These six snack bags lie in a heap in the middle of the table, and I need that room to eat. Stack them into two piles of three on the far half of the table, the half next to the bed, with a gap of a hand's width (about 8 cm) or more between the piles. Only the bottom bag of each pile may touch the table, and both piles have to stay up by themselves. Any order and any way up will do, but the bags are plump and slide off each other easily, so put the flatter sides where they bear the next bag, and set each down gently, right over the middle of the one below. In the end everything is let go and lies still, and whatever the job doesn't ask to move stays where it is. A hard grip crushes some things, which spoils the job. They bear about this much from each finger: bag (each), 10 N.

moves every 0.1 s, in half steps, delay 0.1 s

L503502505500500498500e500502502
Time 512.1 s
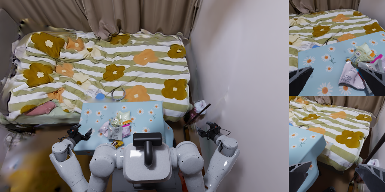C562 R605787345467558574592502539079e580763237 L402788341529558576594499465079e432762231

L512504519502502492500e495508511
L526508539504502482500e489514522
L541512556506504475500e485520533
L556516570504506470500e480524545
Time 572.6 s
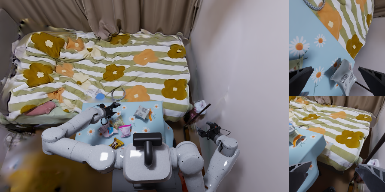C562 R605787345467558574592502539079e580763237 L448813383550568554547427549078e386716295

L427530412492450507500e483494408
L443528406491448504500e489500410
L460522401489448502500e497506411
L477516399488450497500e502510415
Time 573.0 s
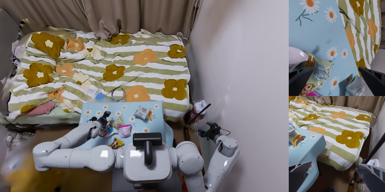C562 R605787345467558574592502539079e580763237 L433818365524573564528432567078e384716277

L495510403487452495500e508518416
L511504412488454491500e513526421
L526498420490460490500e515524432
L528496430490466490500e517524442
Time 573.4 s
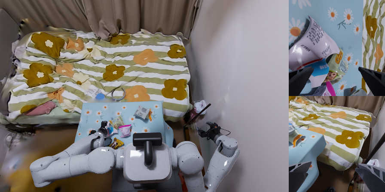C562 R605787345467558574592502539079e580763237 L432820347505578562502437578078e385719262

L531492441490470490500e517522452
L526492455492476492500e514520462
L526492467493484492500e512514472
L516494481497490495500e508508483
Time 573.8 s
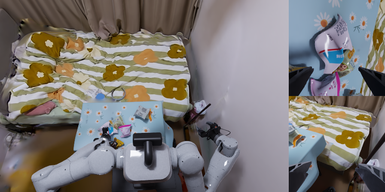C562 R605787345467558574592502539079e580763237 L437818337499582558484443580078e388723254

L508498493e503504495
hold
hold
hold
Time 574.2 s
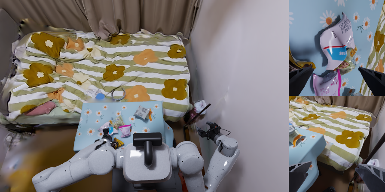C562 R605787345467558574592502539079e580763237 L438818336499582558482443580078e389724253

hold
L499510506
L499520514
L498524518
L498524518e515540489
L498524518e519544480
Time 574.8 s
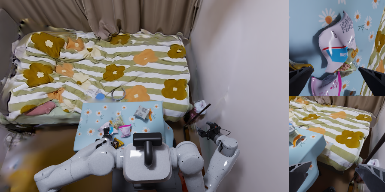C562 R605787345467558574592502539079e580763237 L438822339498582557483443580078e389728254

L498524518
L498524520
L499524516
L500514510
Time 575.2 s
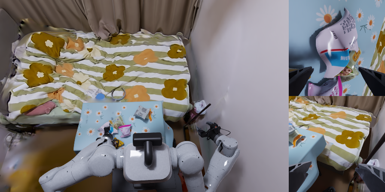C562 R605787345467558574592502539079e580763237 L438827342498582558482443580078e392735253

L500514510e511522494
L499516512e514526493
L497518512
L499516512
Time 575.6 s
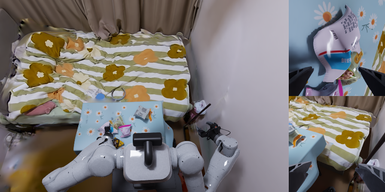C562 R605787345467558574592502539079e580763237 L438830344498582558482443580078e393739253

L500514510
L500512510
L499510506
L499510506
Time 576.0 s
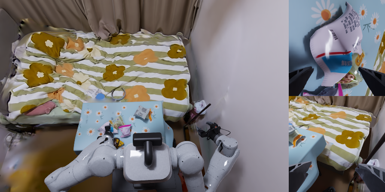C562 R605787345467558574592502539079e580763237 L438832346498582558482443580078e395742253

L499510506
L499510506e511516494
L499508506e512516492
L499508506
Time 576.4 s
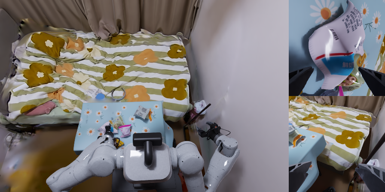C562 R605787345467558574592502539079e580763237 L438834347499582557482443580078e396744253

L496506507
L499508506
L499508506
L499508506
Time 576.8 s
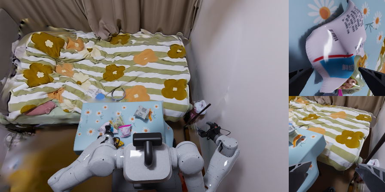C562 R605787345467558574592502539079e580763237 L438835348498582558482443580078e397746253

L499508504
L499508504
L499508504
L499508506
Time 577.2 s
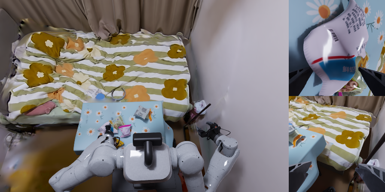C562 R605787345467558574592502539079e580763237 L438837349498582558482443580078e397747254

L499504504498500502495
L500502502500500502495
L500500502500500500494e506506493
L500500498500500500494e506504491
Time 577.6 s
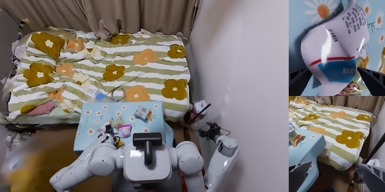C562 R605787345467558574592502539079e580763237 L438837349498582557482444581072e398748254

L498500500500500500494
L498500500500502500494
L500500500500502500494
L498500500500500500494
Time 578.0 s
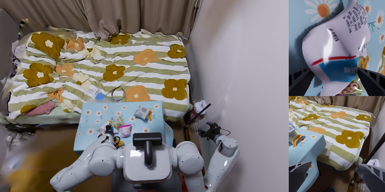C562 R605787345467558574592502539079e580763237 L438837349499582557482444581065e398748253

L500500500500500500494
L500500500500500500495
L500500500500500500495
L500500500500500500507
hold
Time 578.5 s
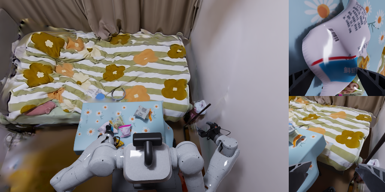C562 R605787345467558574592502539079e580763237 L438837349498582557482444581064e398748253

hold
hold
L489500504
L479500510
L471500512
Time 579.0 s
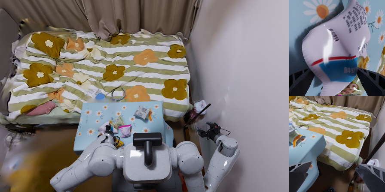C562 R605787345467558574592502539079e580763237 L436837350499582557482443581064e398748253

L469500512
L476500509
L476500509
L475500511
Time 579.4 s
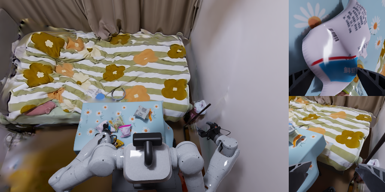C562 R605787345467558574592502539079e580763237 L432837352499582557482443581064e397746254

L471500512
L471500512
L476500509
L477502511
